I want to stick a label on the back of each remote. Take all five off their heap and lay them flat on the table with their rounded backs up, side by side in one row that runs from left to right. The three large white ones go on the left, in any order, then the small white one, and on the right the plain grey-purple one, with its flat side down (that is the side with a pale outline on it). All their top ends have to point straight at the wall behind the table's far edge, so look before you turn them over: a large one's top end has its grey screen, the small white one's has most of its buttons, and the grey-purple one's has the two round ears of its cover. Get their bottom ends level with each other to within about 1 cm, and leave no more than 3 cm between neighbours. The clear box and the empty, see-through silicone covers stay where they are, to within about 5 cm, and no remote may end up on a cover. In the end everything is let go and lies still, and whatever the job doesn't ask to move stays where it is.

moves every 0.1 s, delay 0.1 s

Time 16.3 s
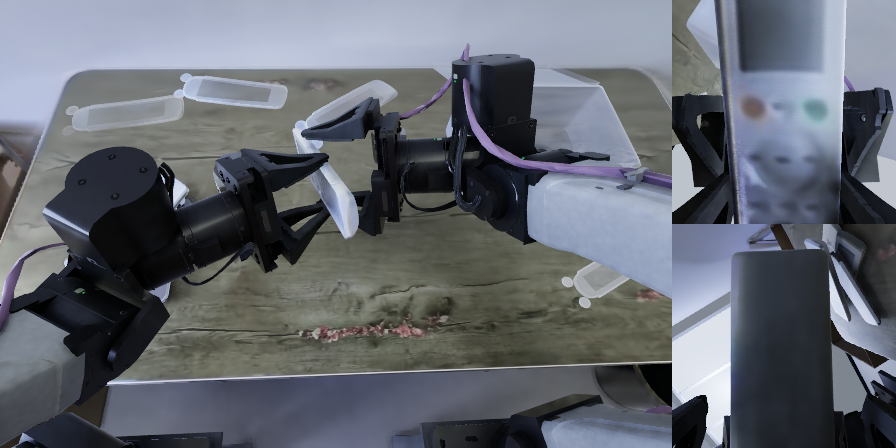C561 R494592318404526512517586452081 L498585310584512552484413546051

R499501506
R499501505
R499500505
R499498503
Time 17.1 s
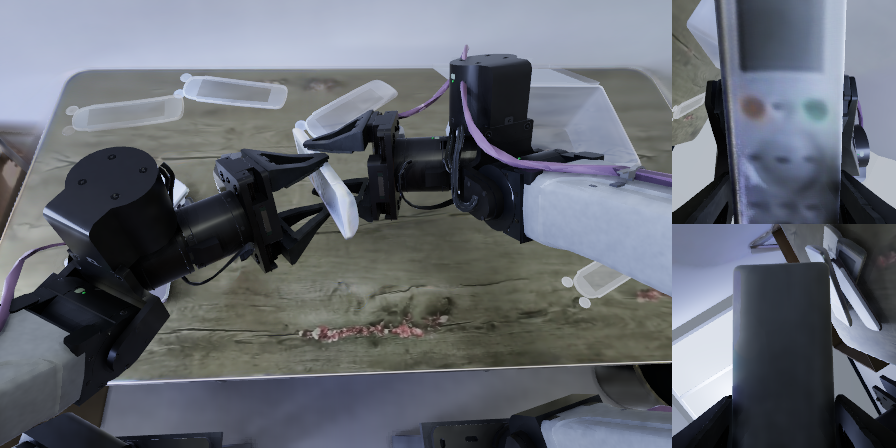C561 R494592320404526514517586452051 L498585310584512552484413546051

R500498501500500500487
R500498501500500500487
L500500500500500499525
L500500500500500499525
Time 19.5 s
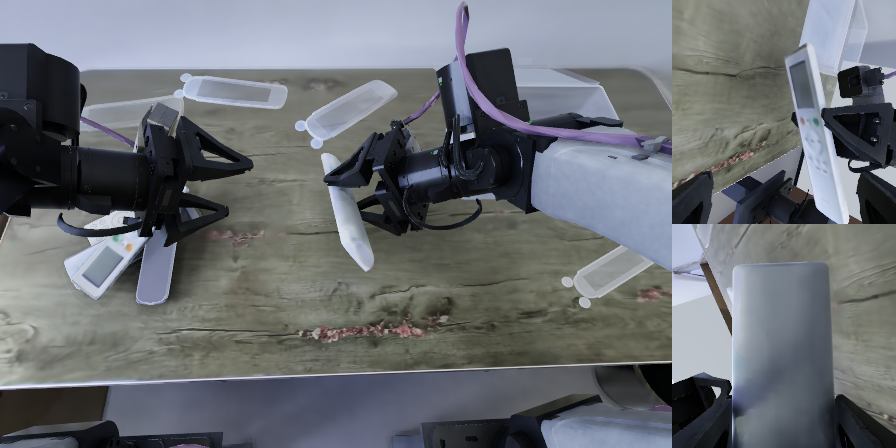C561 R504607319425564518558576471051 L471596314579555525552417520074

R518516496514495478490 L474520488503519523500
R518517496513495478490 L472520490503519523500
R519519496513496478490 L472520490503519523500
R520521495512496477490 L471520491502518523500
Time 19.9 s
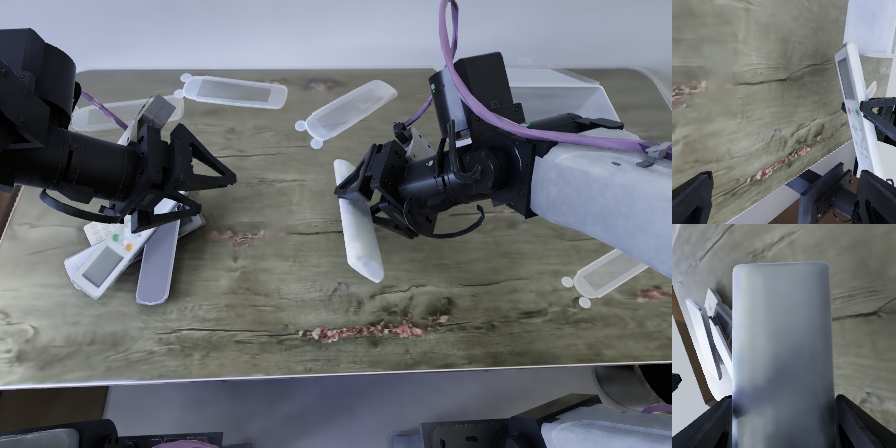C561 R508611319438575523573566482051 L463601315568571519571430503074

R522523494512497477490 L471520491502518523500
R523524493511497477490 L470519493502517523500
R523524494511497477490 L469519493502517523500
R522521496513497477490 L468519494501517523500
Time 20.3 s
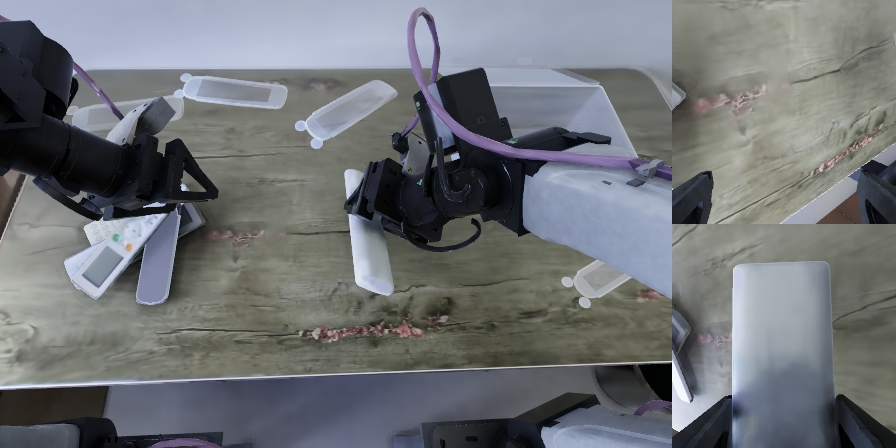C561 R513617318454584528586550490051 L455607316553583515585449486074

R522520498514497477490 L468518495501517523500
R522519499514497478490 L468518496501517523500
R522519501514498478490 L467517496502516523500
R522519502514498478490 L467517498503516523500
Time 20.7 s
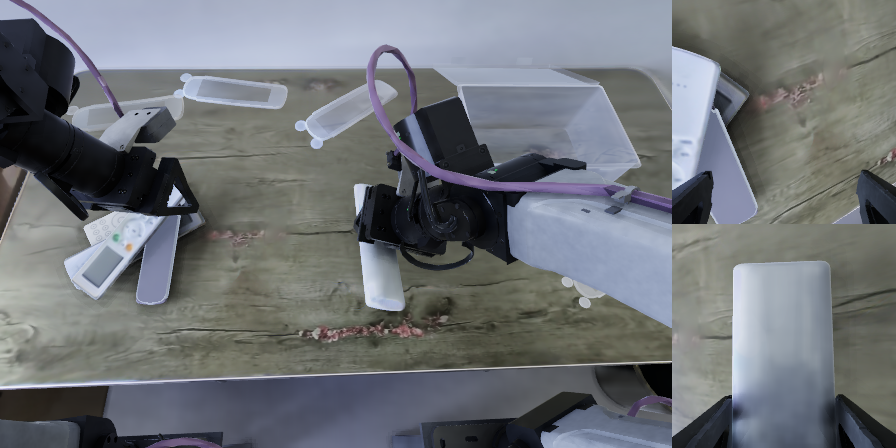C561 R517624316471589535595532499051 L446612317535593513590470470074

R519519503513498480490 L468516499503515522500
R517518503512499482490 L471517497501514520500
R515517503510500485490 L476517495500512517500
R514517502508500487490 L480515493499510514500
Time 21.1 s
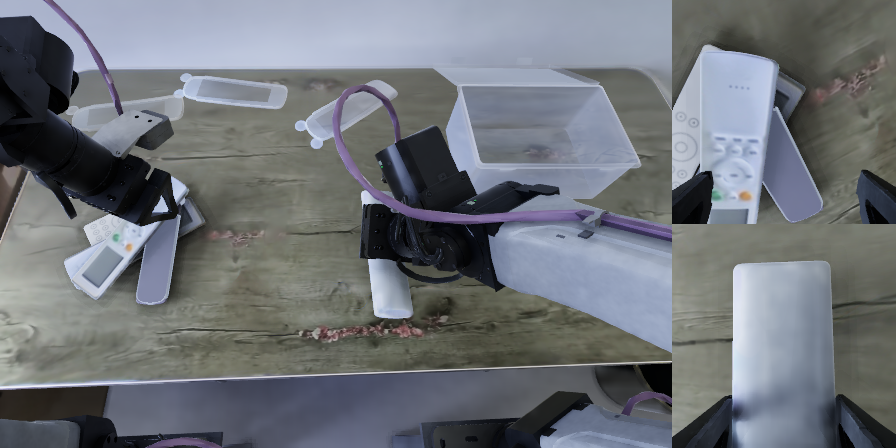C561 R520629316485589544599515504051 L438615319516597516589493455074

R512516501506500489490 L483514493498508511500
R511514501505500490490 L486511493498507509500
R509513500505500491490 L487510493498506508500
R509512499504500492490 L490510492497504506500
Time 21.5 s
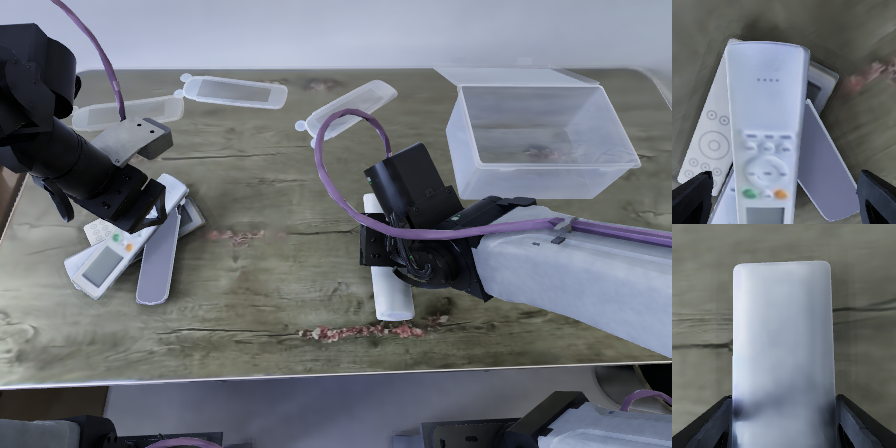C561 R521631317490588547599509505051 L434617320509598518586502449074

R509513498504500492490 L491509491497503506500
R509513498503501492490 L491509491497503506500
R509512497503501493490 L493508491496503504500
R509509497502501495490 L496506491496502502500
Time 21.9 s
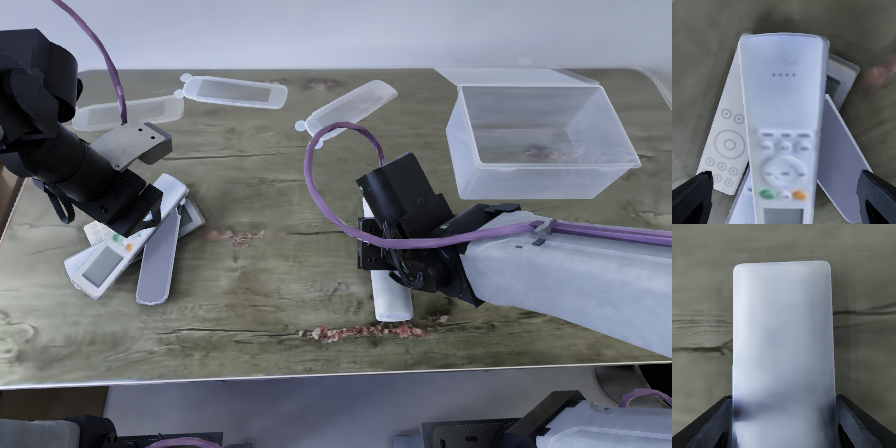C561 R521634317493587549600505506051 L432619321504598519584508446074

R510507497502501496490 L498505491496501501500
R509506497501501496490 L498505490495500500500
R510506496501501496490 L499505489495500500500
R510506496500501495490 L499505489495499500500
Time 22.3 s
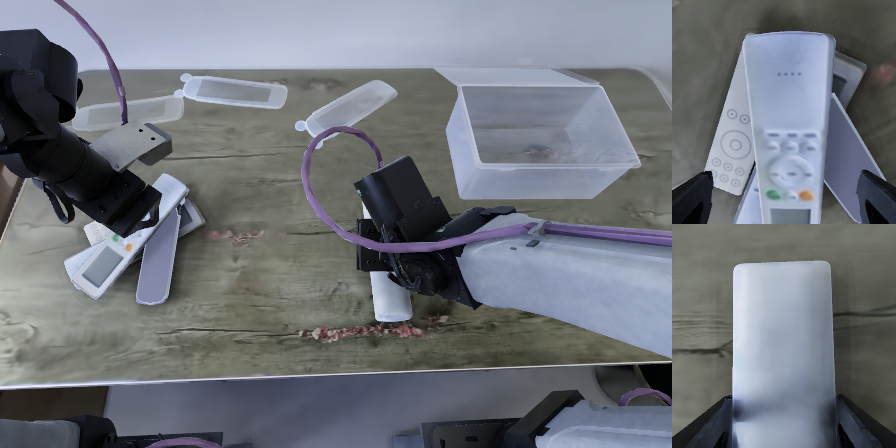C561 R522634317494586550600504506051 L432619321503598520583509445074

R509505496500501496490 L500505489495499500500
R505502498 L500504491496499499500
R503502498 L500503493497500499500
L501502496
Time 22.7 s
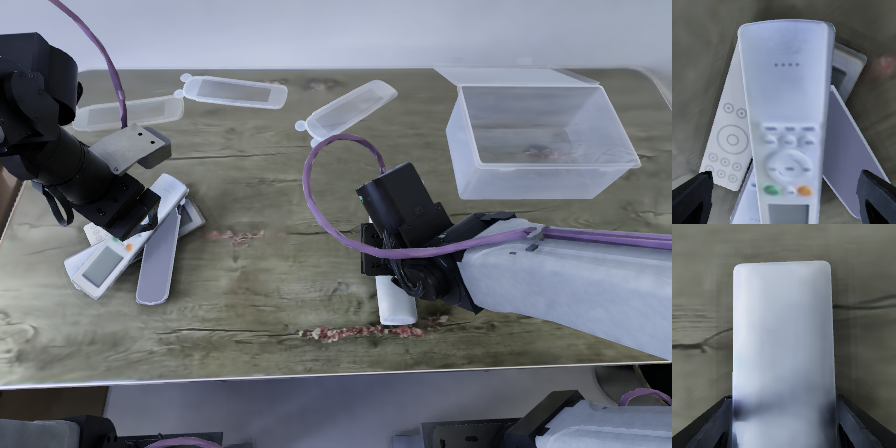C561 R523635317497587550600501505051 L431620319503598517584507446074

L501501498
L502501499
hold
hold
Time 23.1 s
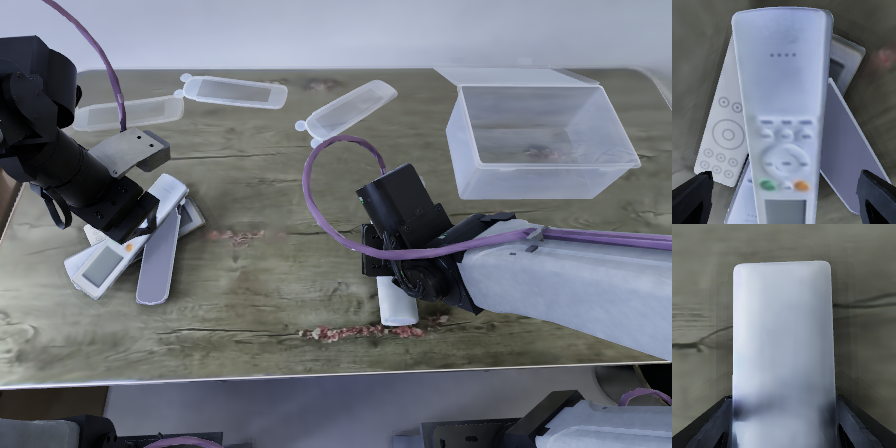C561 R523635317497587550600501505051 L431620318503599516583507445074

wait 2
R500503499 L501505502
R500505499500500502490 L501511503
R500507499 L501518505501500500500
R499508500499500503490 L500519507
R498508502499500503490 L499517510504499501500
R498507503499501504490 L499515512505499501500
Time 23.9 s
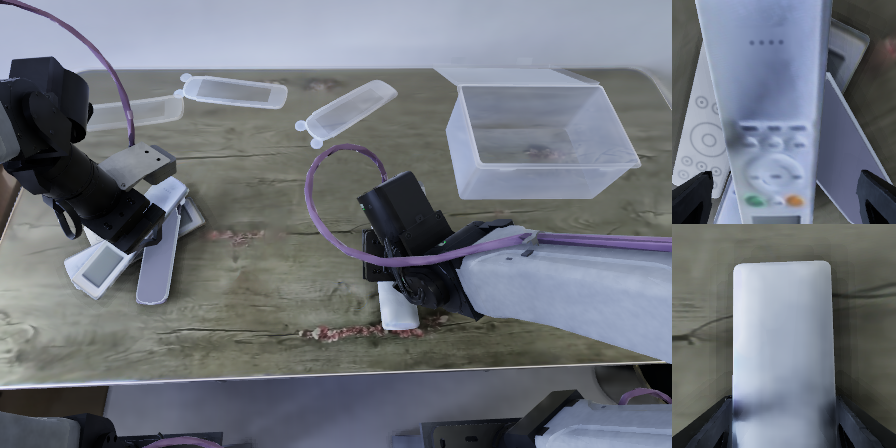C561 R524638316497587550600501505051 L431627317503599513583504445074

R498505503500501503490 L499511512505499501500
R498503503 L499508511504499501500
R499502503 L499504509504499501500
R500501503 L499501508503499501500
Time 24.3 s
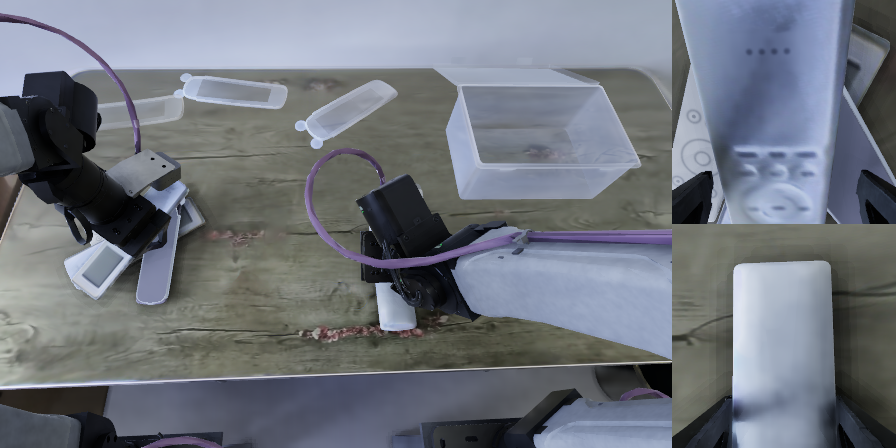C561 R523639316496586550600502506051 L431631319503599515583506445074

R500501502 L500500506
L500499505
L500499505
L500499505
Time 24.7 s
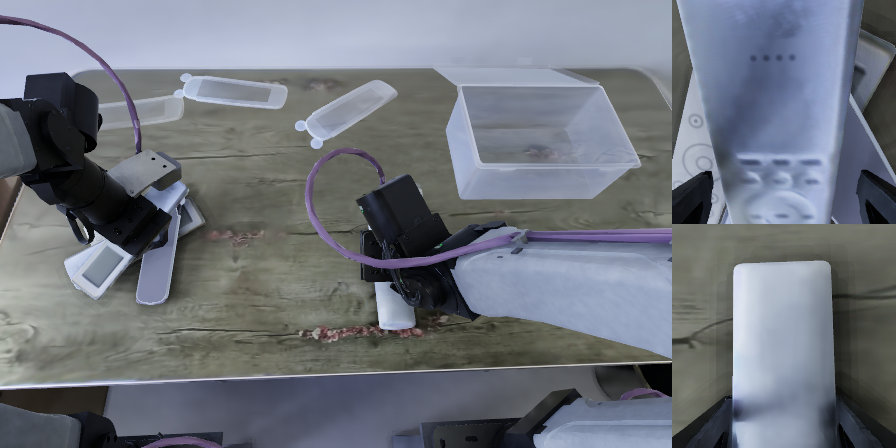C561 R523639316495586550600502506051 L431631319503599516583506445074

L500499504
L499499503
R500501499499500501514 L499499502501499501462
R500501499499500501513 L499499501501500501462
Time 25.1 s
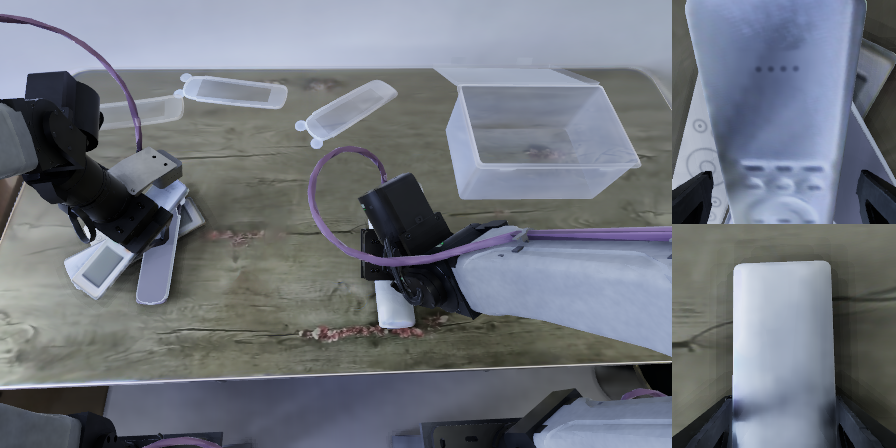C561 R523639317494586550600503505053 L431631320502599517584507446056

R500501499499500500510 L499500501500500500481
R501502498 L500500500500500500487
R501502498 L500500500500500500487
R501502498 L500499500500500500487
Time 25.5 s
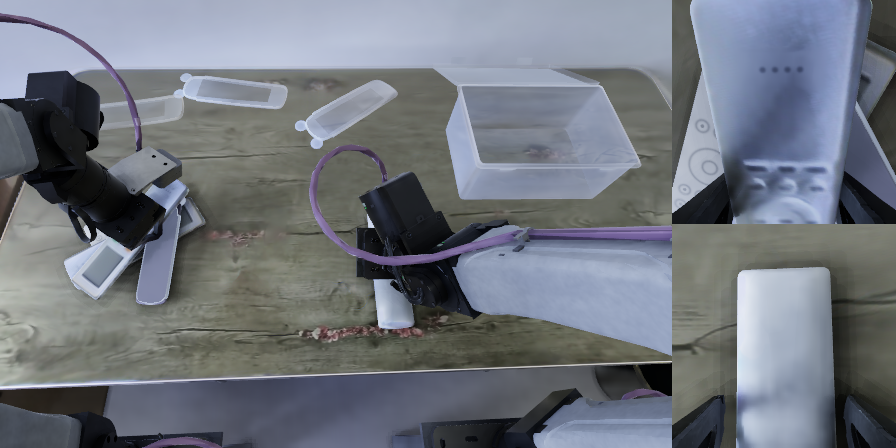C561 R523639317494586550600504505062 L431631320502599517584508446050

R501498498 L500496500
R501494498 L500493500
R501483498497500501500 L500485500503502498490
R501472498496501503500 L500477502507504497490
R498462500493503508500 L506468502513509493490
R494458501490504512500 L511461502518512490490
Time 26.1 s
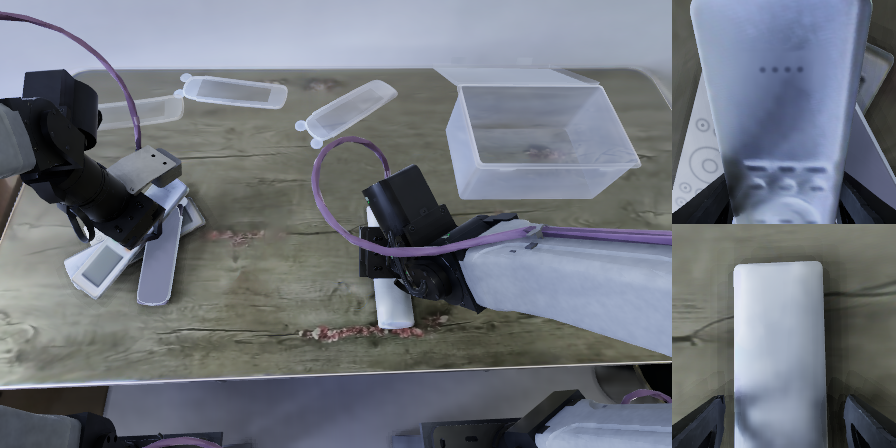C561 R523634316493588547600506504062 L431628320504598520583508445050

R492463499485506515518 L523460499520515488490
R491470494481506517518 L533462499521517487490
R490474490479506518509 L540463500522518486490
R489476489479505518500 L543463502523518486490
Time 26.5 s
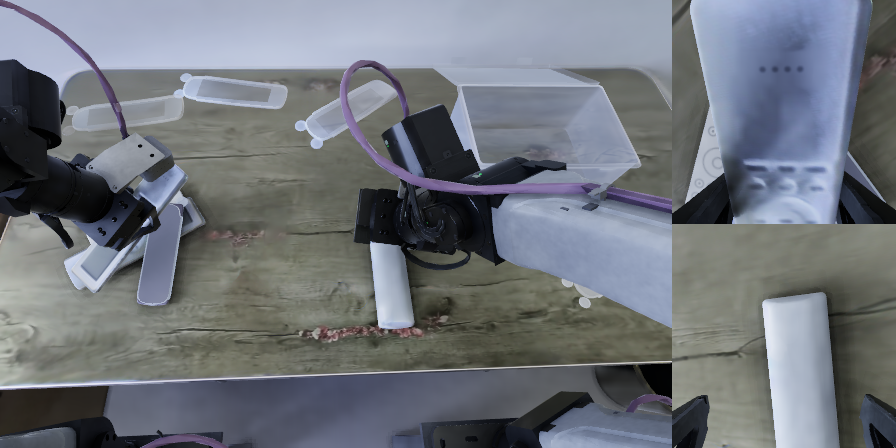C561 R522623319481591536597522494080 L437618318518592535577509437050

R490483489483503514500 L535469504519515489490
R489484490483503514500 L536468505520515489490
R488483490482504515500 L537466504521515488490
R490483494486504513500 L532470503518513490490
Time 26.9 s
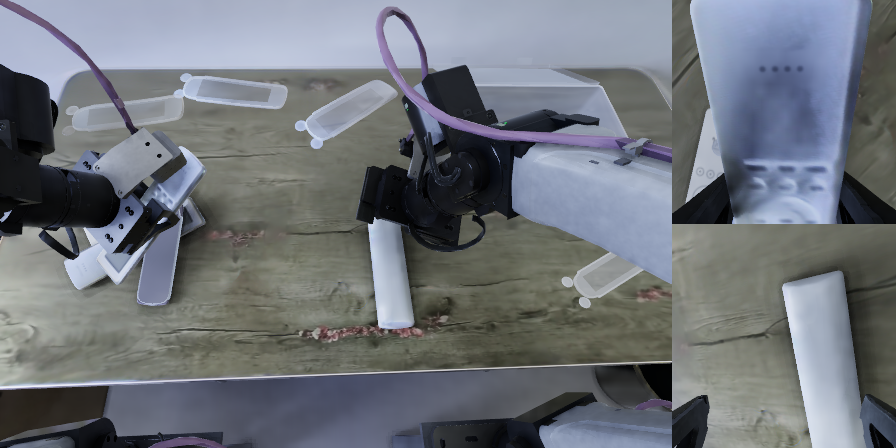C561 R520619318470593522593534484080 L447611317532583545570511430050

R489479495486504514500 L535465503520513489490
R488478494484504516500 L537463504522514489490
R489481495486504513500 L532468503519512490490
R488478495485504515500 L535465503521513488490
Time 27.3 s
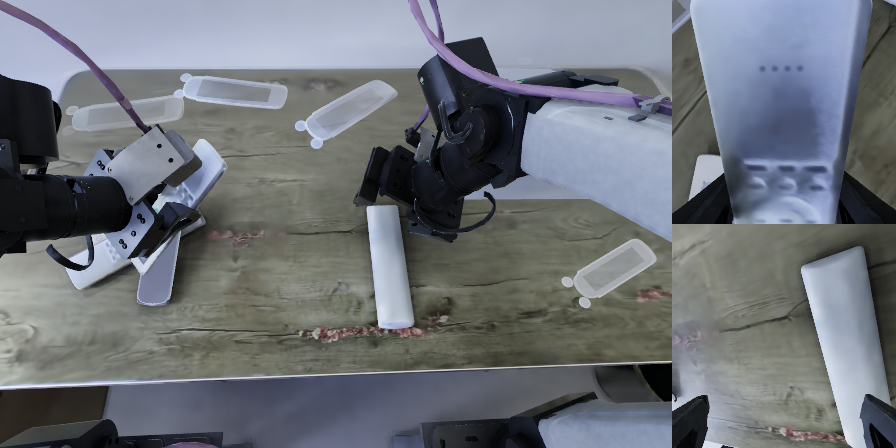C561 R517614319457590511586544473080 L457604315545572553563517424050

R487476493483505516500 L537463504522514487490
R489479494486504514500 L531468503519512489490
R489477495485505515500 L534466503521513488490
R487475493483505517500 L537466503524513487490
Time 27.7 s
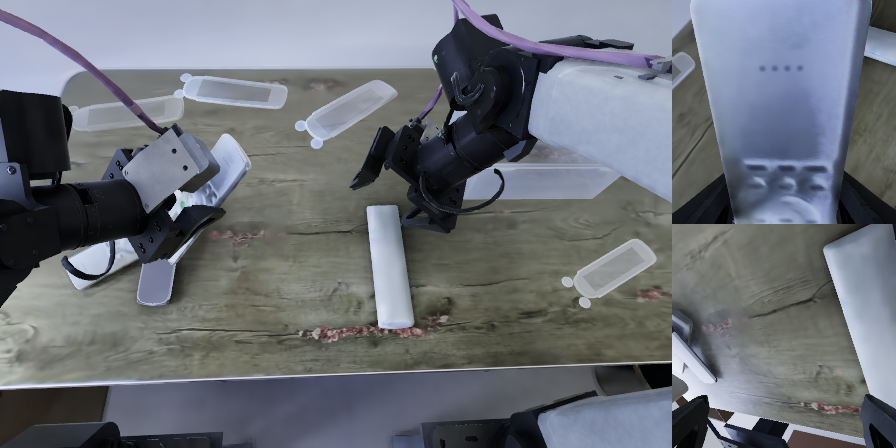C561 R515609319448585504579550464080 L464600315555562556557521421050

R486471495481506520500 L544466500526515485490
R485468495480506521500 L546463500528516484490
R484466494479506522500 L545458502530516483490
R483465493478506522500 L544455503532516483490
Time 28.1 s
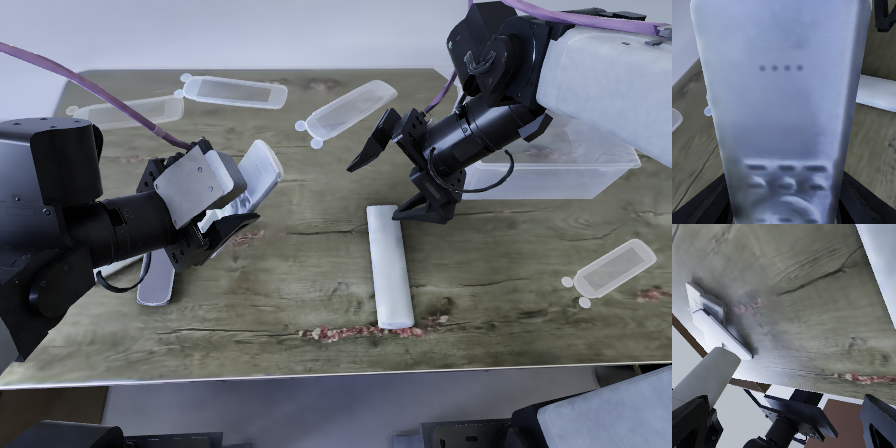C561 R513603320433574495566556450080 L477599313570545556549527417050

R484466493478506522500 L542454502532515483490
R486469492480506520500 L537456502530514485490
R488471493483505518500 L530457501527512486490
R489474494485504515500 L524458501525510488490
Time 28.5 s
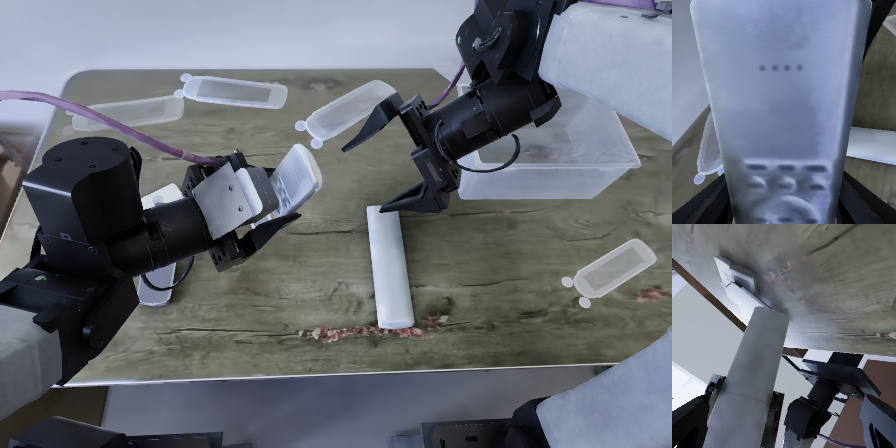C561 R509597319421560488552556436080 L489595312581526552542535417050

R490476496488504513500 L520461500523508489490
R492479497490503511500 L517465498520507491490
R494481497491503510500 L514469497518506492490
R495482497492503509500 L512471497516505493490
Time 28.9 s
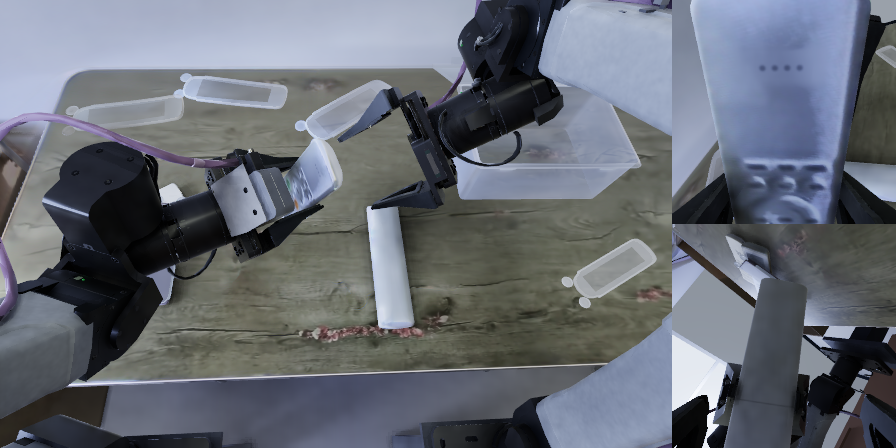C561 R507593319415551486545554429080 L495590313586513549540543419050

R495484498493502508500 L509475496514505494490
R495484498494502507500 L509477496513504494490
R495484498494502507500 L509478496513504494490
R496485498494502507500 L508480496512504495490
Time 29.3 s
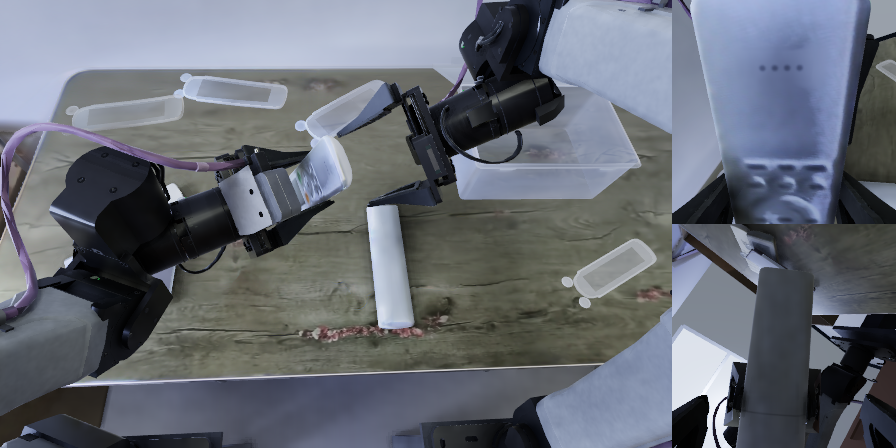C561 R507592319413547485541553426080 L498589312588508547539545420050

R497487498495501506500 L504481497511503496490
R497488499497501505500 L502481497510502496490
R498489499497500504500 L501482497509502497490
R498489499498500504500 L501484497508502497490
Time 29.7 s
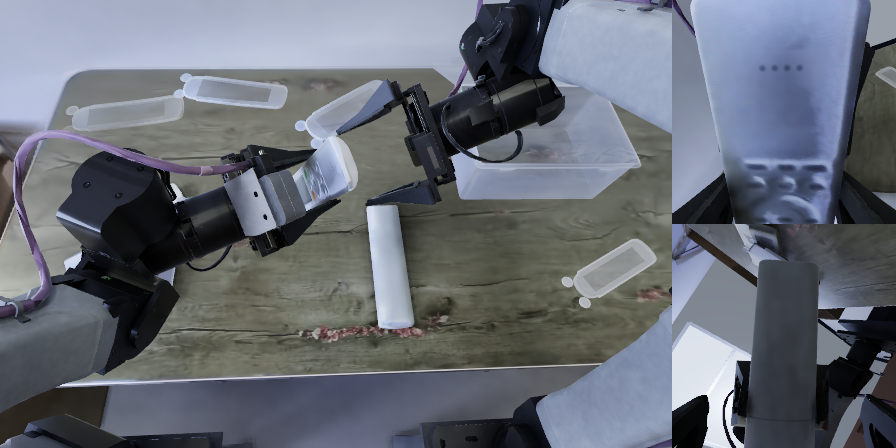C561 R506591319412545485540552425080 L498587313588505547539547421050

R498490499498500504500 L501486497507502497490
R498492498499500503500 L501487497506501498490
R499495498 L500491498504501499490
R499497499 L500495499
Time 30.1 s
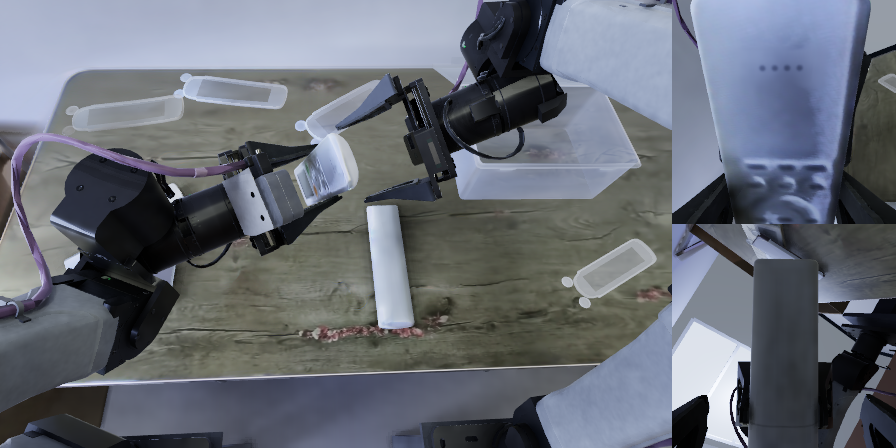C561 R506589318411542484538551423080 L498585312589501545539550422050

R500498500 L500496499
L499496499
L499497500
hold
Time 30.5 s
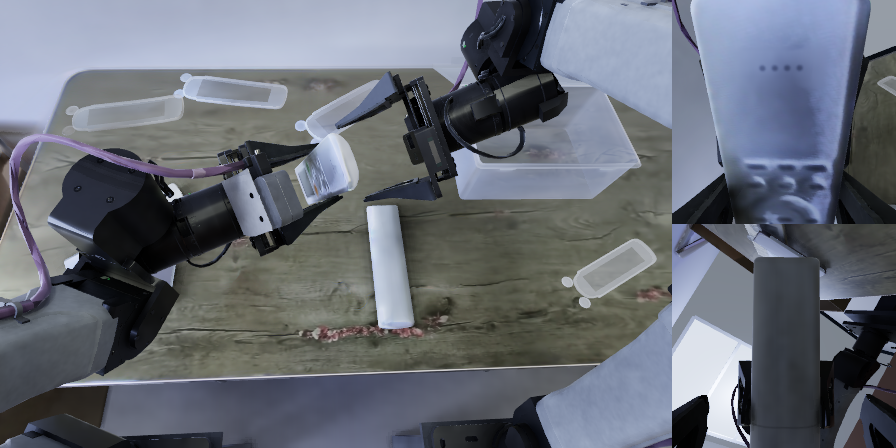C561 R506589318411542484538552423080 L498584312589500545539551423050

hold
hold
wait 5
R494503498
R487505497500501499500
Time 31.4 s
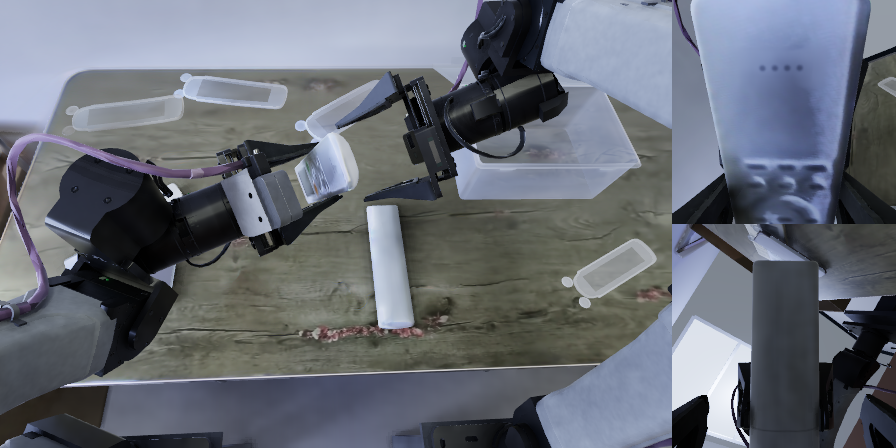C561 R506589319411542485538552424080 L498584311589500545538551423050

R482508496
R477509492500502498500
R477507493
R479506496501502498500
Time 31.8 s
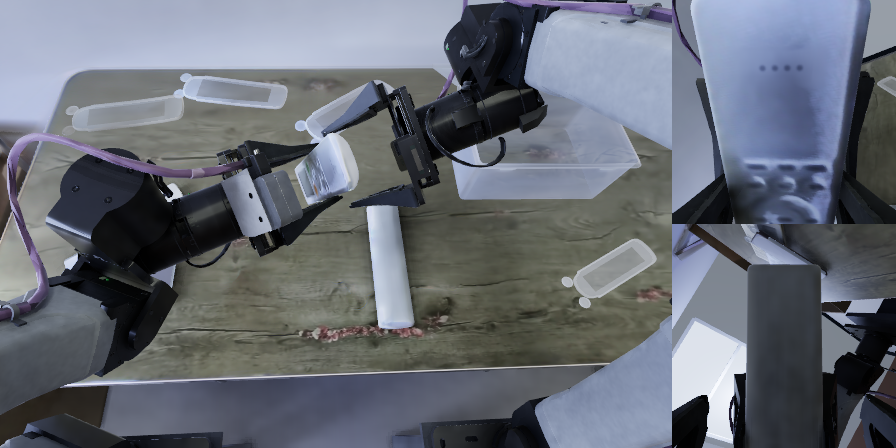C561 R499591317411542484538551423080 L498584311589501545538550423050

R483506500502502498500
R487507500501502498500
R492506499501502498500
R495503499
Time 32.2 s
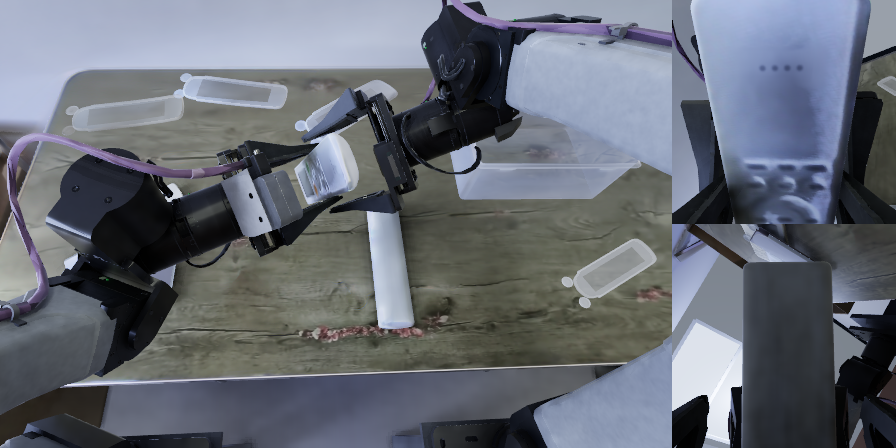C561 R496593317411542485537550421080 L498584311589501545538551423050

R497501499502501498500
R497501497
R497501496
R498501496
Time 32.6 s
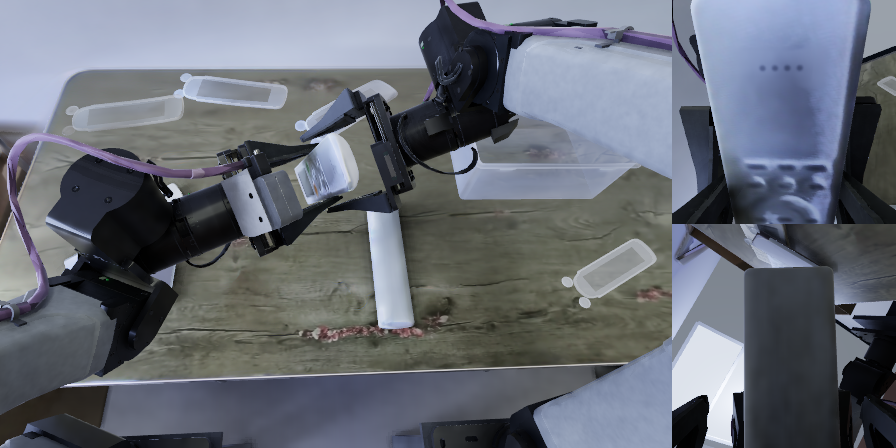C561 R496593317411543486536550421080 L498584311589501545538551423050

R498501497
R500502499
R500502500501500500460
R500501499500500500460
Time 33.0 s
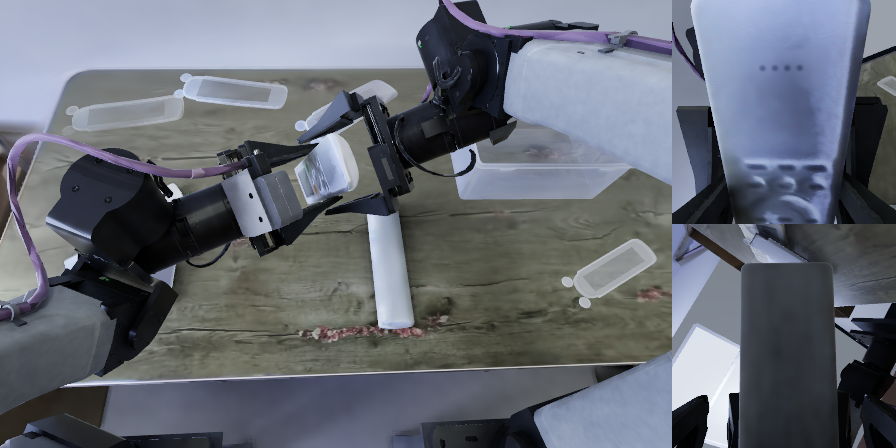C561 R495593317411544486537550422055 L498584312589501545539551423050

R500500499500500500477
R500499500500500500488
R500499500501500500488
R500499500501500500488
